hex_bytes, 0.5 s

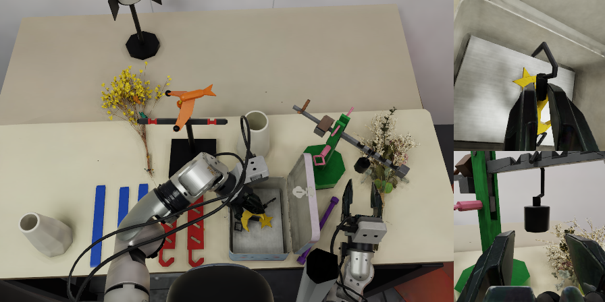R 275 755 308, 11 -25 96, 99 1 -11, 42. L 67 793 274, 68 71 -20, 18 -43 -89, 8. Camera 864, 0 89 46, 100 1 0

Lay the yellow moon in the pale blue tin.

8008008008008008007E08018027FD7FB7FD808BCD
